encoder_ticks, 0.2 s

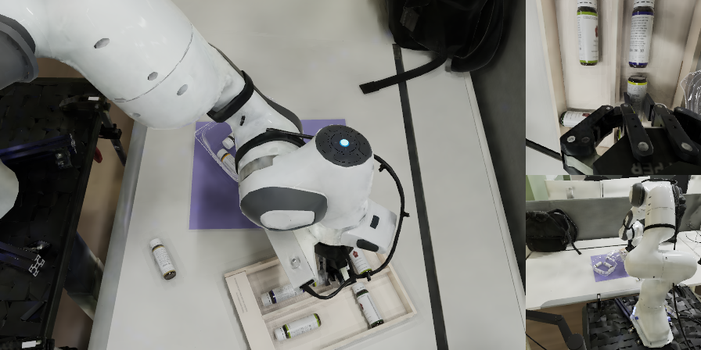R joints -16 44 6 -106 -20 153 -17, 630 -123 27, 4 -11 -99, -38 92 -12, 23. Camera 525 -445 878, -1 53 -85, 100 2 0
1870,2553,2114,839,1826,3785,1849,23

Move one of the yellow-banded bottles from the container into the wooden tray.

1874,2555,2109,835,1830,3794,1853,38
